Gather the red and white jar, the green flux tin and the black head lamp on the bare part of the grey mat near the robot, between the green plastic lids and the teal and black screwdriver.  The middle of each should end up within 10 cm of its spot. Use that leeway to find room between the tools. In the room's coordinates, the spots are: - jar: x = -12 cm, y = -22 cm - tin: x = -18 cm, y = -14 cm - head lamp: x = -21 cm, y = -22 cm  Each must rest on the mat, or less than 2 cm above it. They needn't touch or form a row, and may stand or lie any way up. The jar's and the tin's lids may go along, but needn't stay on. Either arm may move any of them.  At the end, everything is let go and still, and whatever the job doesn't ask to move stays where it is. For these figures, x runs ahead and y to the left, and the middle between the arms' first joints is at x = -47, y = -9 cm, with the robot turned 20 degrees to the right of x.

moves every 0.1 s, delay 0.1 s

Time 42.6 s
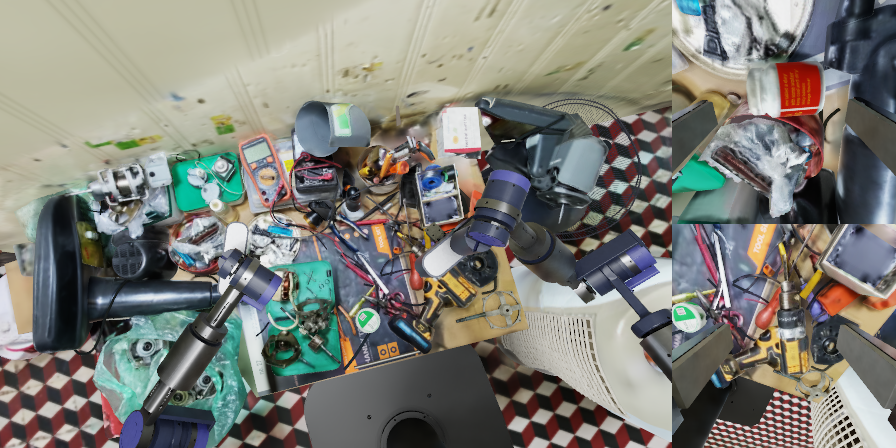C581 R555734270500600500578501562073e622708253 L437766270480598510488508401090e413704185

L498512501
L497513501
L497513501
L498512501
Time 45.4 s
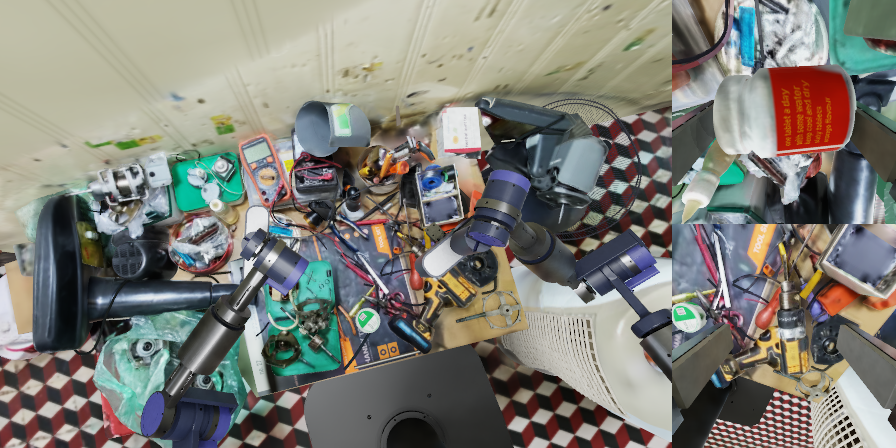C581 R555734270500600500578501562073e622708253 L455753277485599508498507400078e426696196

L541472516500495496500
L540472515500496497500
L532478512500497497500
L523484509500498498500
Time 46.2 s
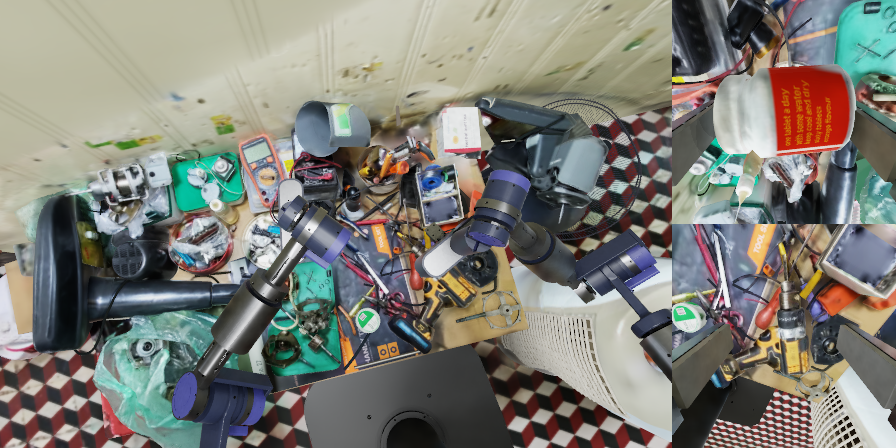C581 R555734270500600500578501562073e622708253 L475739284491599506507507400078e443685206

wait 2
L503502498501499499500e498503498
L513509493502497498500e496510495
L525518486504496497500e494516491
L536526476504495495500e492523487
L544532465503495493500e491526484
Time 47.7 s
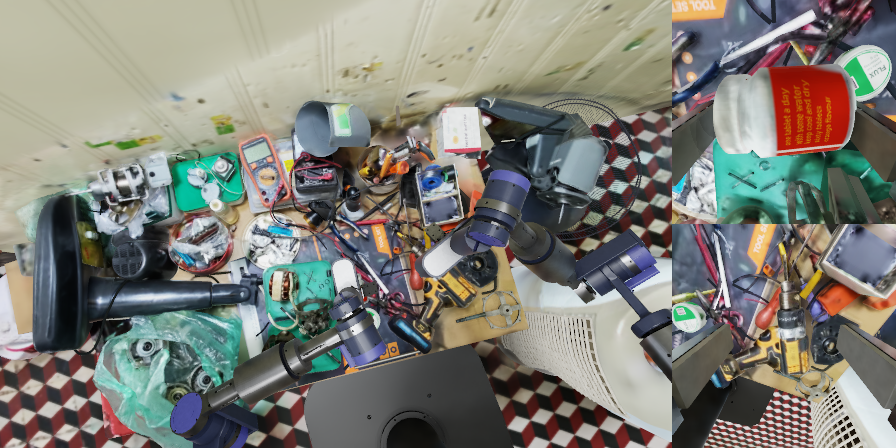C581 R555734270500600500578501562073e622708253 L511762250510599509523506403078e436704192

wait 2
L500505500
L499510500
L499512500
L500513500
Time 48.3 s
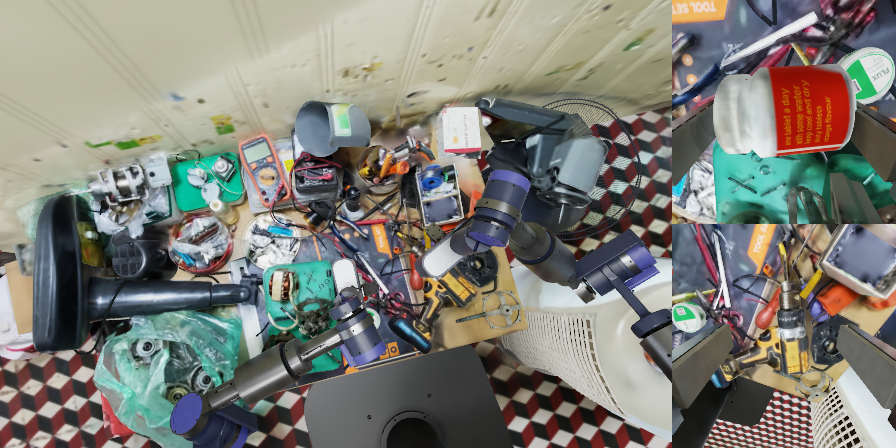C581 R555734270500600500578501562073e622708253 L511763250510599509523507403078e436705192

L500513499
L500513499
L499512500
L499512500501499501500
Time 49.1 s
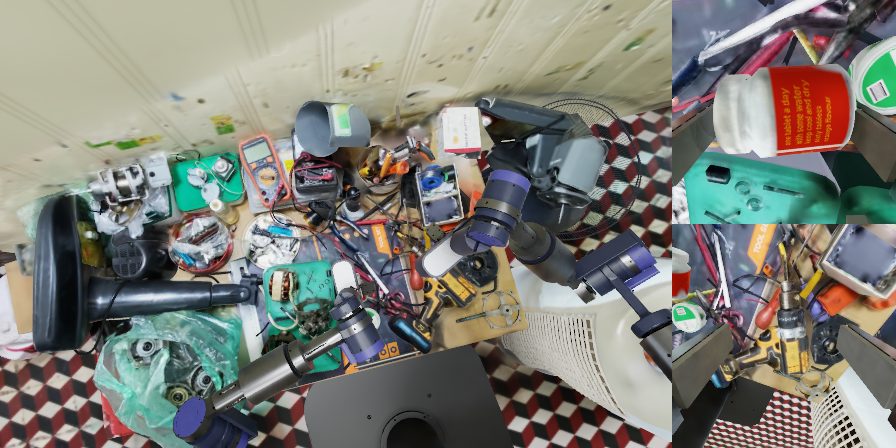C581 R555734270500600500578501562073e622708253 L511774251509599510524508403078e436708189

L500511500
L500509500
L500506500
L500504499
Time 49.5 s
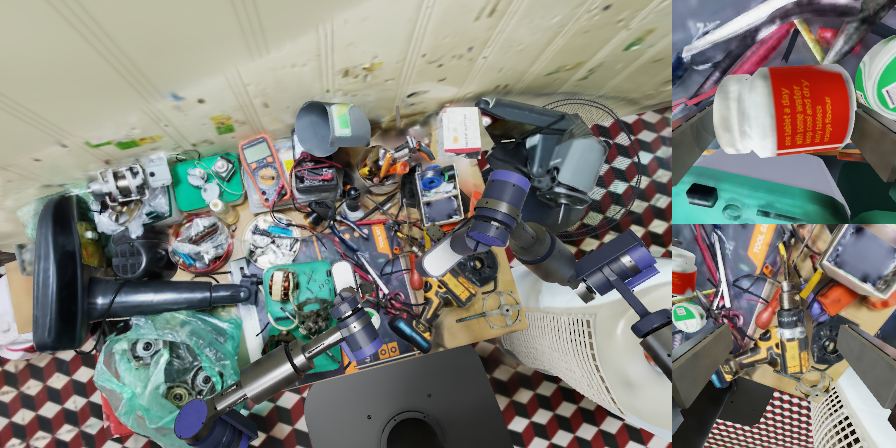C581 R555734270500600500578501562073e622708253 L511778251509599510524508403078e436709188

L500502499500500500514
L500501500500500500511
hold
hold
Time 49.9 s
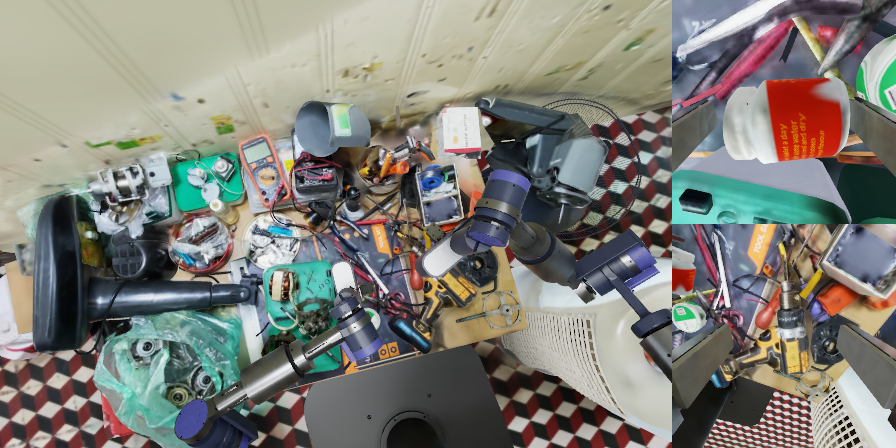C581 R555734270500600500578501562073e622708253 L511779251509599510524508403089e436709188

hold
hold
L500488500
L500476500
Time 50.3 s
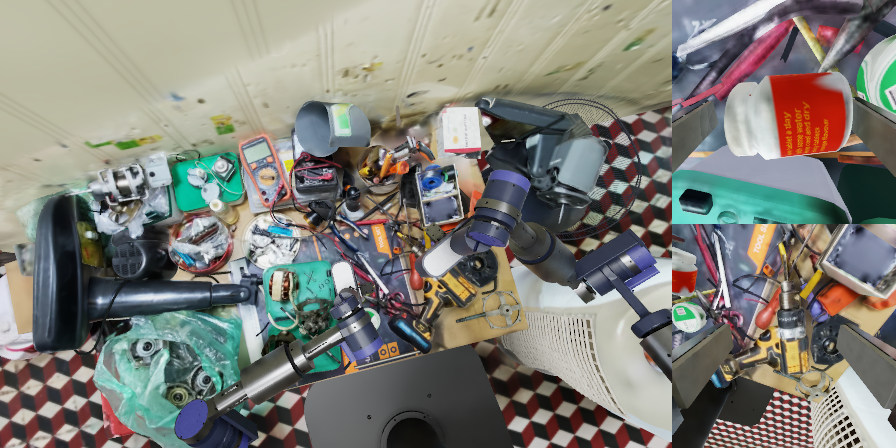C581 R555734270500600500578501562073e622708253 L510779250509599510524508403089e436709188

L498462507501498499500
L496451514502496499500
L496459516503495500500
L496472516503494500500
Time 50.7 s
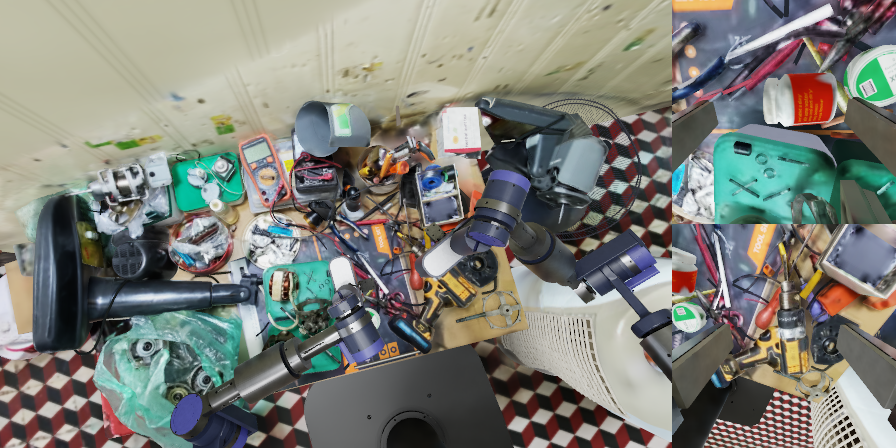C581 R555734270500600500578501562073e622708253 L510763254509599512528509404089e436705192

L498486510502496500500
L500496503
hold
hold
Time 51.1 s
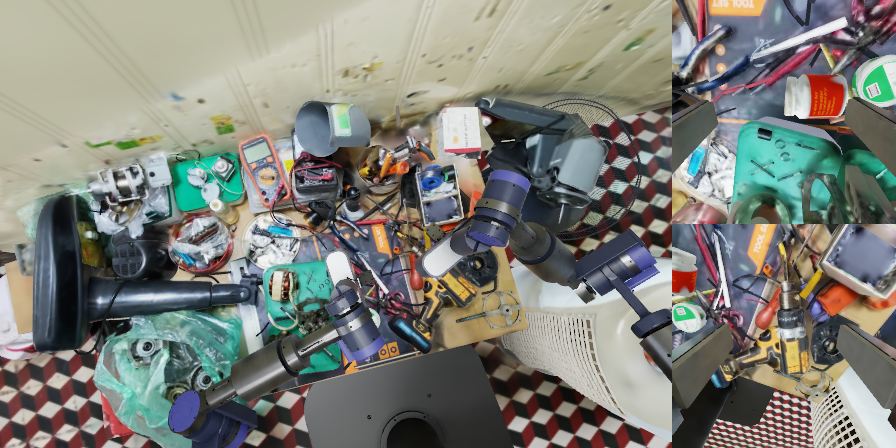C581 R555734270500600500578501562073e622708253 L509758257509599514532511406089e435702194

L488504520502494499500e495498501
L457512565508480499500e487492503
L427515595514470499500e482488505
L432510577512476500500e484490504
L467503533505490501500e493495502
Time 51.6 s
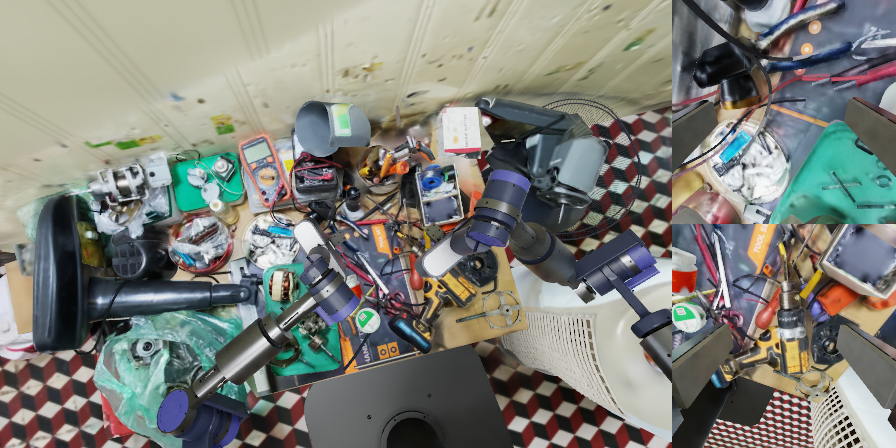C581 R555734270500600500578501562073e622708253 L489763283504596529558521422089e431700195

L494499507
hold
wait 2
L499504502500500500495
L498509504500501500495
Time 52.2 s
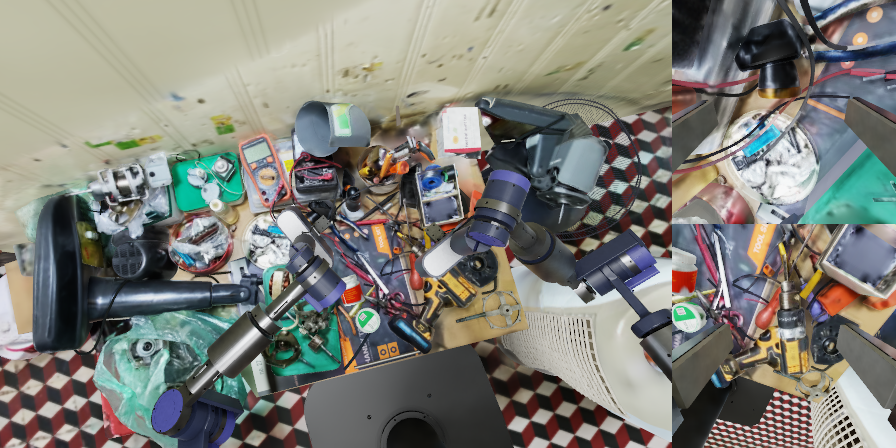C581 R555734270500600500578501562073e622708253 L484764289502595532562524425087e430698195

L498511505500501500490
L499511504500500499490
L499511504500500499490
L499512504500501500490
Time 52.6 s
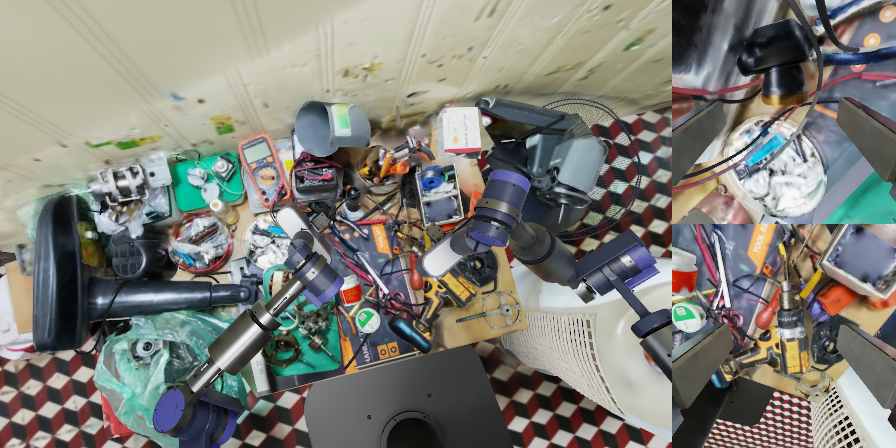C581 R555734270500600500578501562073e622708253 L483767291502595532562524425076e430699195

L500511504500501500493
L500511503
L501512503
L501512504
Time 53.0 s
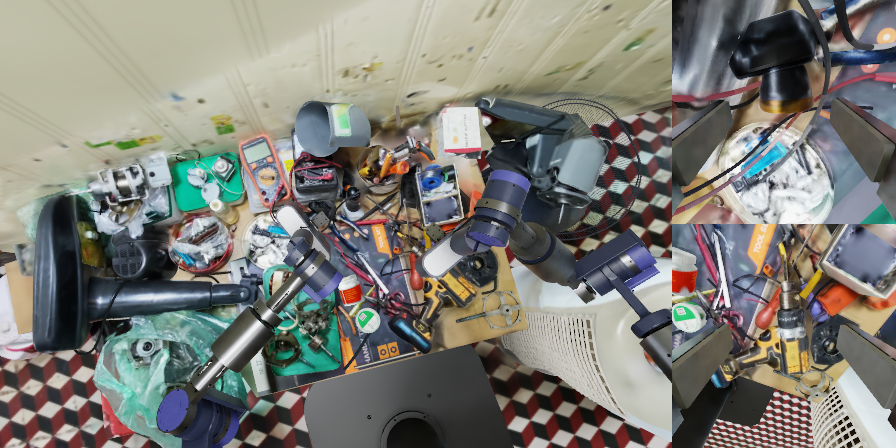C581 R555734270500600500578501562073e622708253 L483772293503595532561524425068e432699195

L500511504
L500511504
L501512504
L501512503
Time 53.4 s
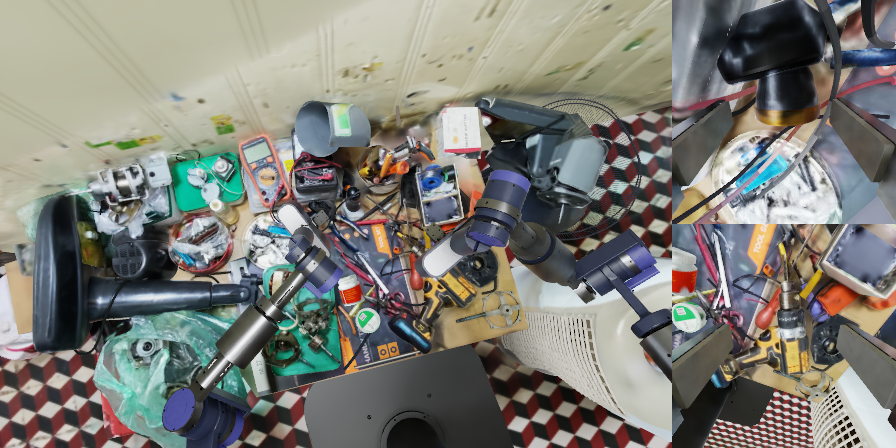C581 R555734270500600500578501562073e622708253 L483776295503595532561524425068e434700195

L500509502
L500507502
L501504501500500500495
L501501501500500500495
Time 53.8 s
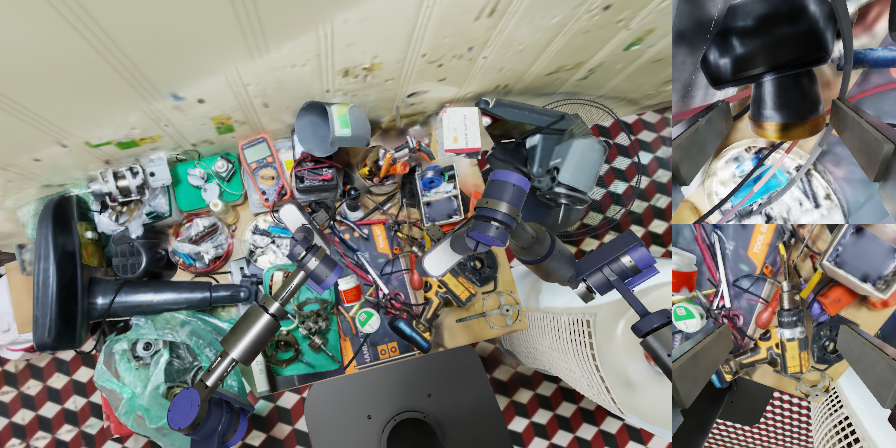C581 R555734270500600500578501562073e622708253 L483780296503595532561524425067e436700195

L500500500500500500490
L500500500500500500490
L500500500500500500490
L500500500500500500490
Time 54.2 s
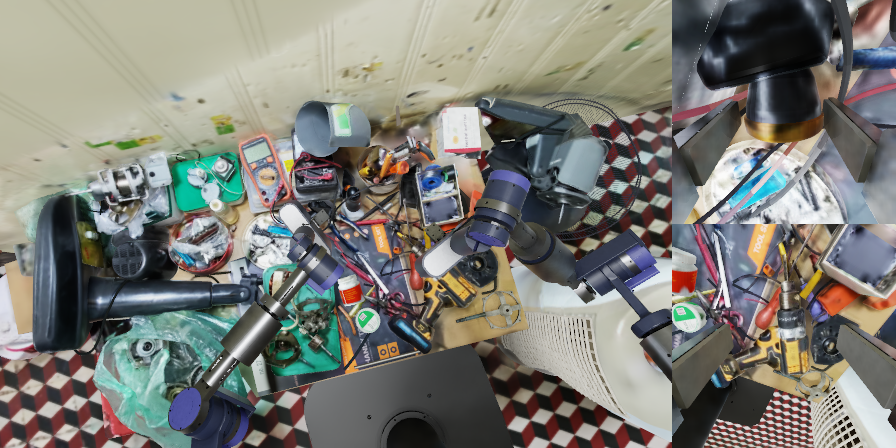C581 R555734270500600500578501562073e622708253 L483780296503595532561524425055e436700195

L500500500500500500490
L500500500500500500495
L500501500500500500495
L500490496500500500495
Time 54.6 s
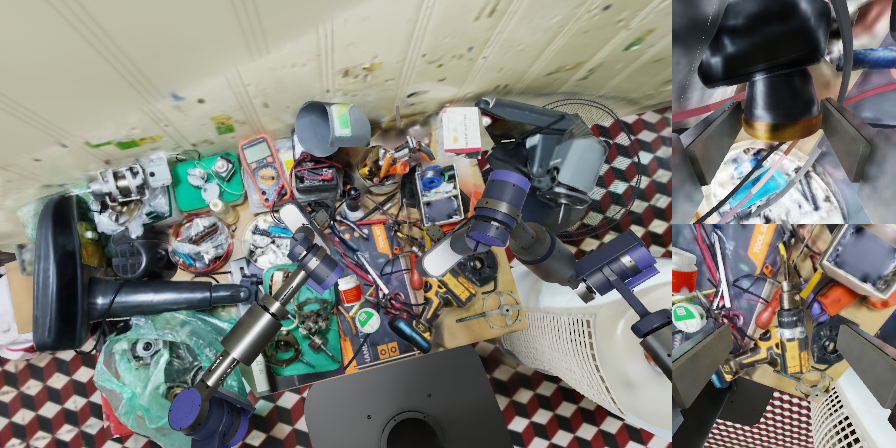C581 R555734270500600500578501562073e622708253 L483780296503595532561524425053e436700195

L500479493500500500505
L502466487
L503456482
L511457476
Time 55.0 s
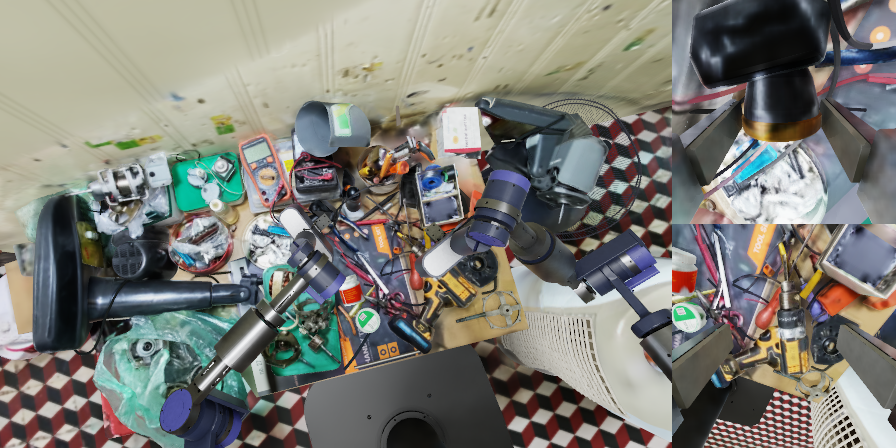C581 R555734270500600500578501562073e622708253 L485771290503595531561523424053e432700195

L518461471
L523465468
L525468468
L520476475
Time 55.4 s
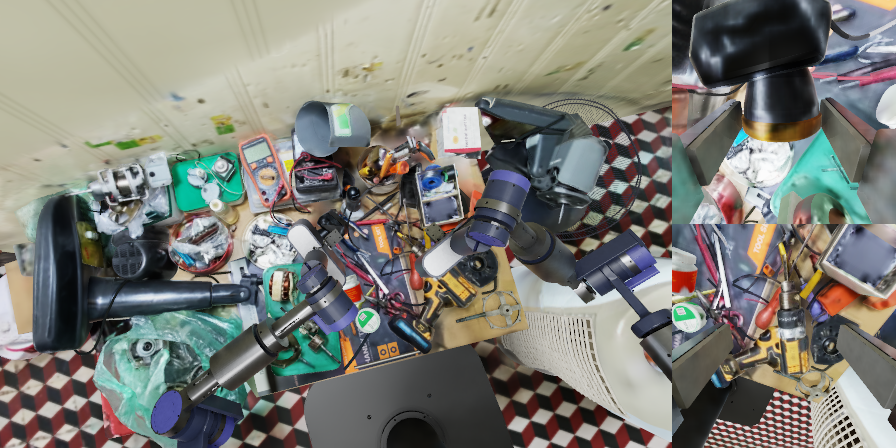C581 R555734270500600500578501562073e622708253 L492754278502595531561523425053e429699195

L516483482
L508491491
L503497498
hold
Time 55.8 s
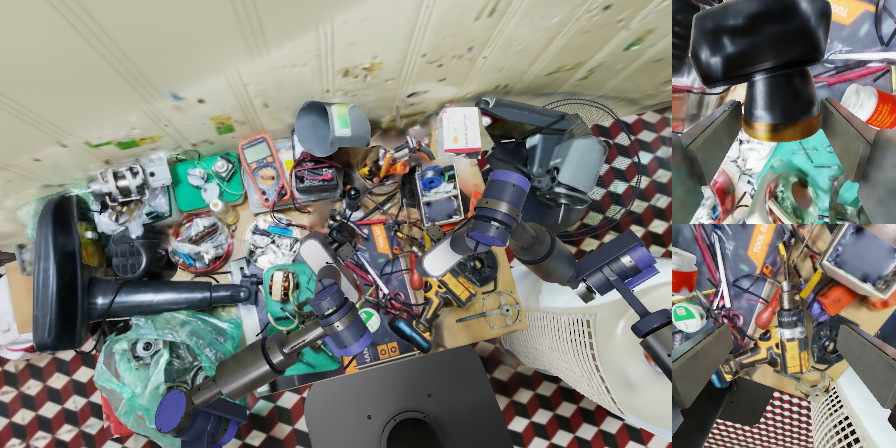C581 R555734270500600500578501562073e622708253 L497748272503595532561523424053e431699195

hold
hold
L510509480496501498500e502508494
L532526428486503493500e507528480
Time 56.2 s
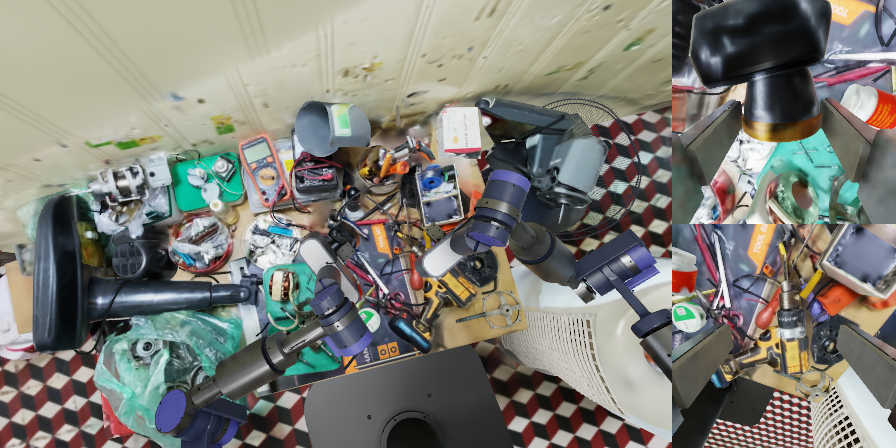C581 R555734270500600500578501562073e622708253 L498748271503595531561523424053e431701193

L552535371475505488500e513547462
L553527345469507487500e517554450
L539512357472508489500e517547450
L521501406482505492500e511531463
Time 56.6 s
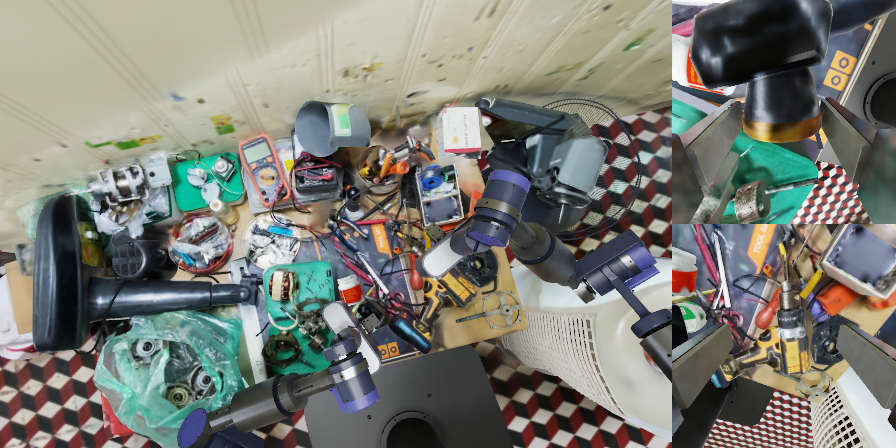C581 R555734270500600500578501562073e622708253 L516759219519598495556485418053e436716181

L508499463493502497500e504512484
L502500493
hold
hold
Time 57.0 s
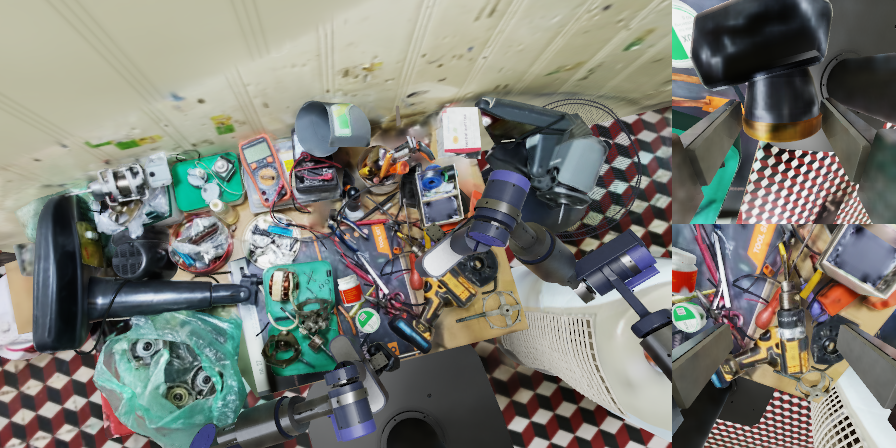C581 R555734270500600500578501562073e622708253 L520759202523596484552474419053e438723172

hold
L501504503
L502508505
L502510505
L502510505
L501511504
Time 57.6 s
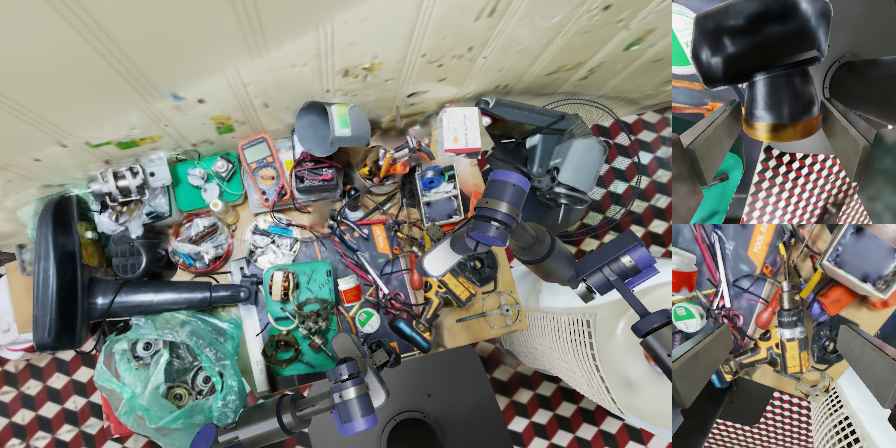C581 R555734270500600500578501562073e622708253 L521762204523596484552474419053e438723172

L501511504
L501511503
L502511502
L501511502
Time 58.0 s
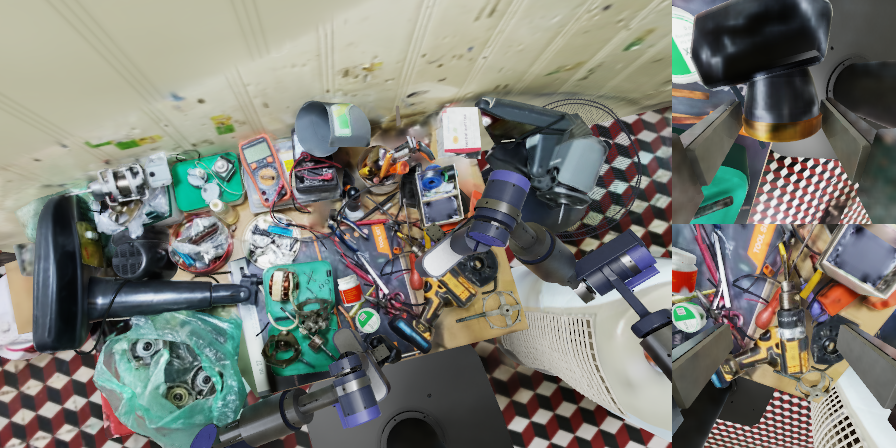C581 R555734270500600500578501562073e622708253 L522766206523596484552474419053e438723172

L501511502
L500512501
L500512500
L500512500
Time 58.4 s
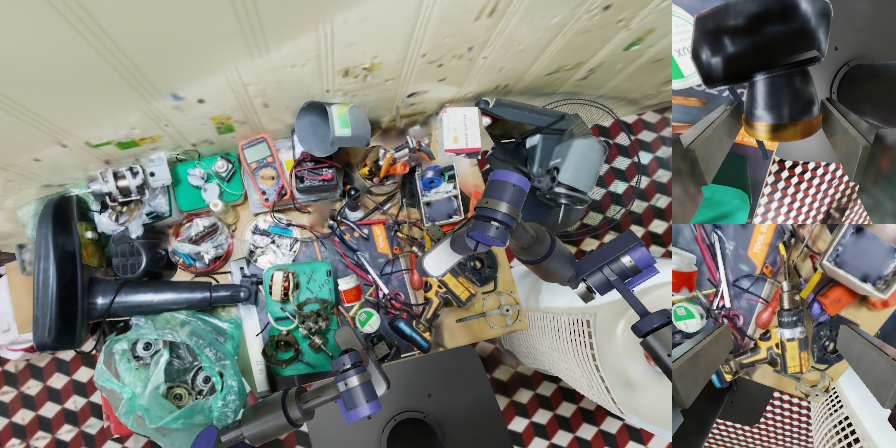C581 R555734270500600500578501562073e622708253 L522771206524596484552474419053e438724171

L500512500
L500512500
L500512500
L500510500
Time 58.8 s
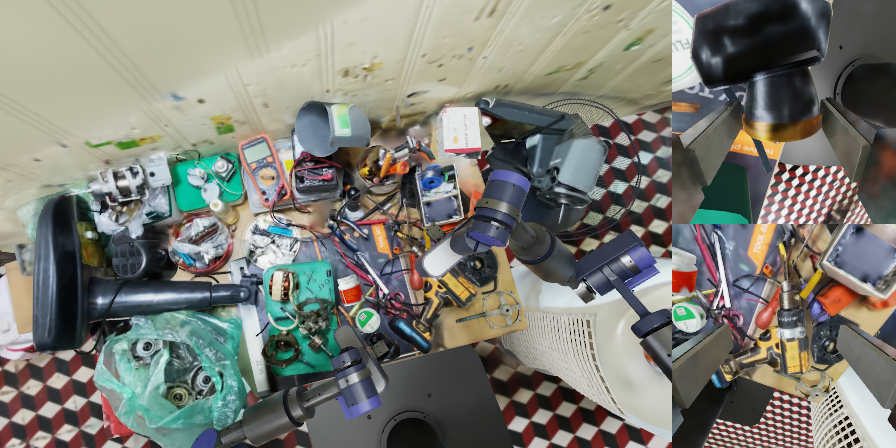C581 R555734270500600500578501562073e622708253 L522776207524596484552474419053e438725169

L499509500
L499507500
L500505500
L500502499501500499514
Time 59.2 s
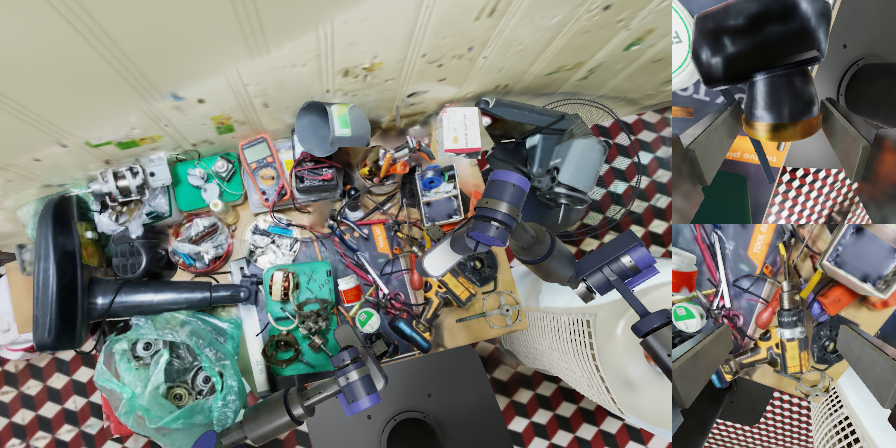C581 R555734270500600500578501562073e622708253 L522779207523596484552474419053e437725168

L500500499501500499513
hold
hold
hold
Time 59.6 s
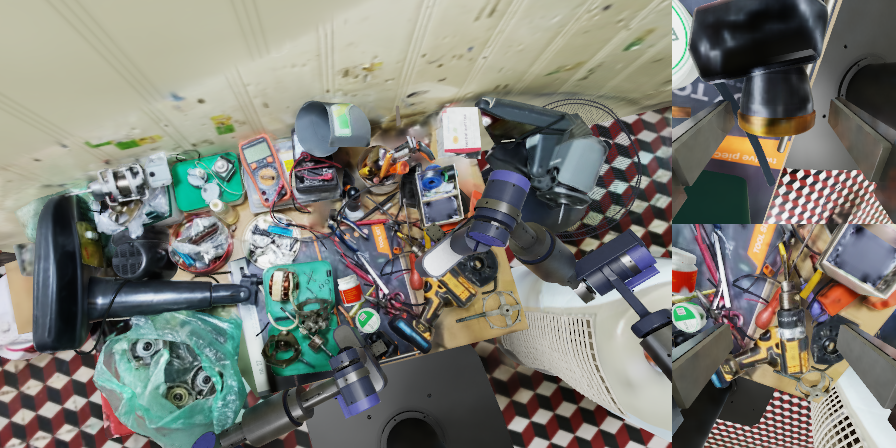C581 R555734270500600500578501562073e622708253 L522779206524596485552474419066e437726168

hold
L498493501
L497485503
L495472501
L494462498
L495459493
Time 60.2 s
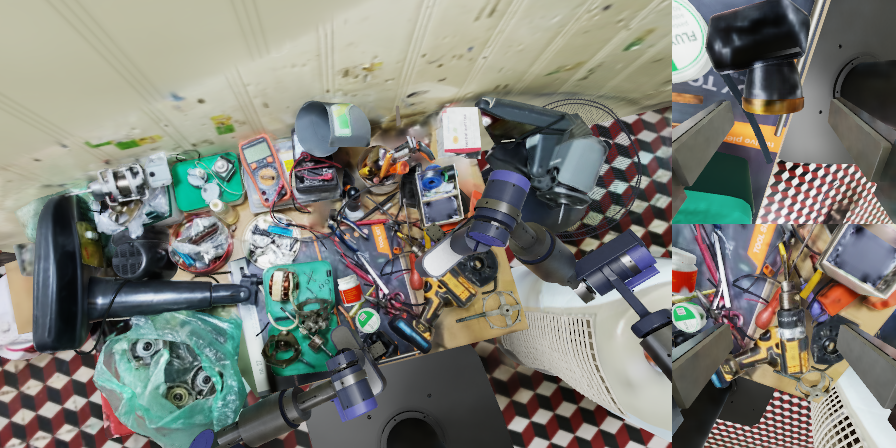C581 R555734270500600500578501562073e622708253 L520771206524596485552474419066e437725169

L496459489
L498469491
L499479494
L499490497
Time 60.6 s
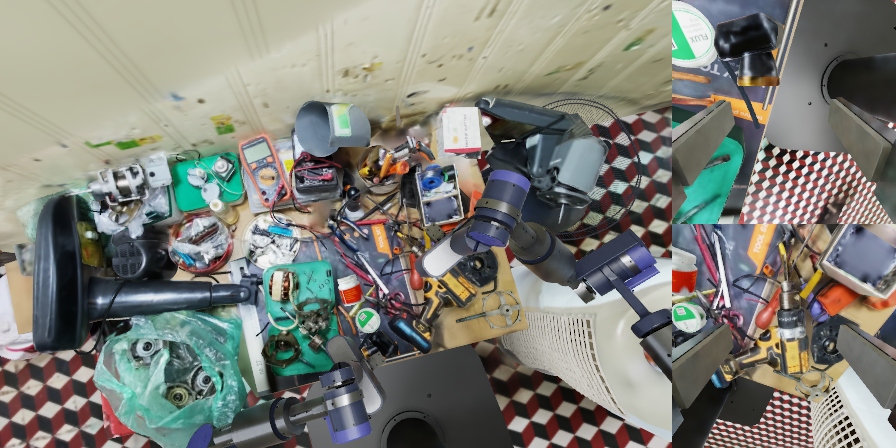C581 R555734270500600500578501562073e622708253 L518757202524596485552474419066e437723172

L500497499
hold
hold
hold
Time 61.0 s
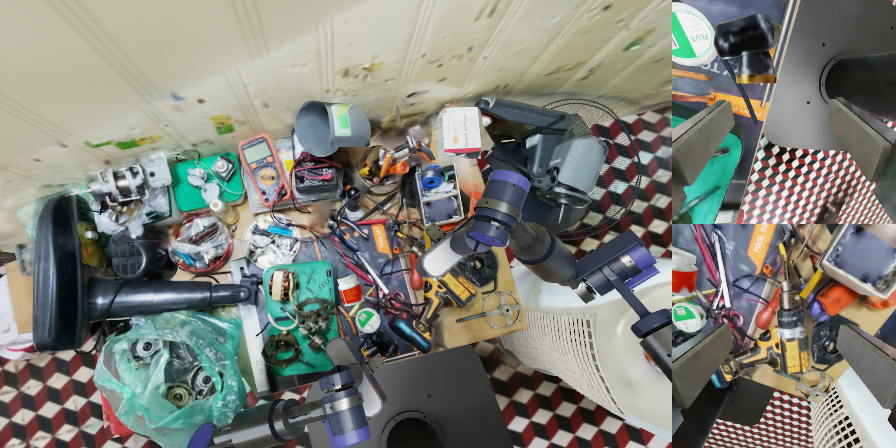C581 R555734270500600500578501562073e622708253 L518755202524596485552474419066e437722173

hold
hold
hold
hold
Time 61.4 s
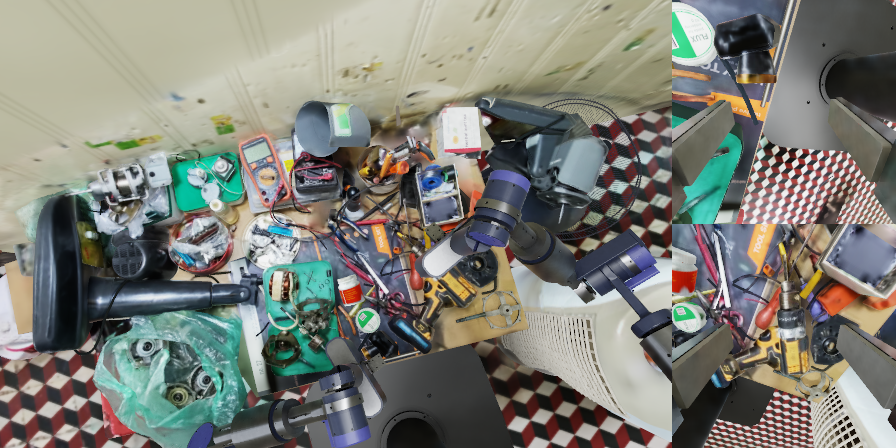C581 R555734270500600500578501562073e622708253 L518755202524596485552474419066e437722173

hold
hold
hold
hold
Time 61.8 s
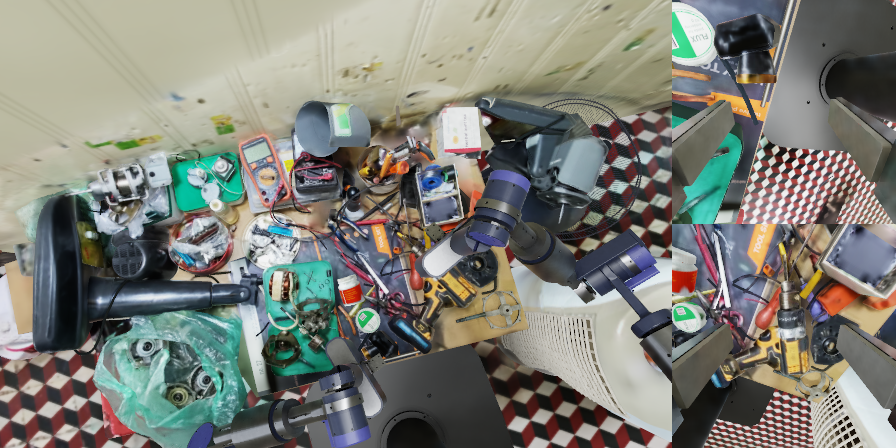C581 R555734270500600500578501562073e622708253 L518755202524596485552474419066e437722173

hold
hold
hold
hold
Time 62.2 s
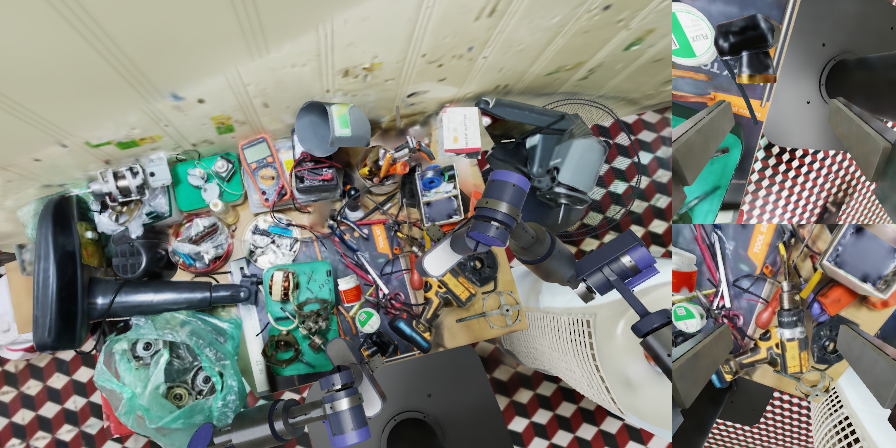C581 R555734270500600500578501562073e622708253 L518755202524596485552474419066e437722173

done
